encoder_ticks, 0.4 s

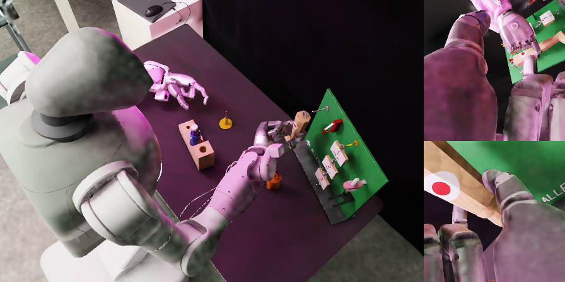R joints 21 -20 74 82 83 -19 -2, 607 -230 175, 92 -36 17, -36 -93 0, 33, tips -50 -75 199, -47 -119 199, -26 -78 97, -6 -81 91, 13 -87 80. L joints 30 -38 45 70 -80 18 35, 427 94 127, -28 -93 -22, 95 -25 -16, 57, tips -56 65 195, -57 134 196, -28 80 95, -8 83 91, 11 89 81. Camera -20 -527 1156, 33 39 -86, 77 -64 0
2284,1815,2889,2984,2994,1833,2028,33,-50,-75,199,-47,-119,199,-26,-78,97,-6,-81,91,13,-87,80,2387,1614,2563,2841,1135,2256,2448,57,-56,65,195,-57,134,196,-28,80,95,-8,83,91,11,89,81

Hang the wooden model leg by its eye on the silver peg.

2284,1815,2889,2984,2994,1833,2028,0,-50,-75,199,-47,-119,199,-26,-78,97,-6,-81,91,13,-87,80,2473,1609,2464,2870,1021,2238,2467,60,-56,65,195,-57,134,196,-28,80,95,-8,83,91,11,89,81
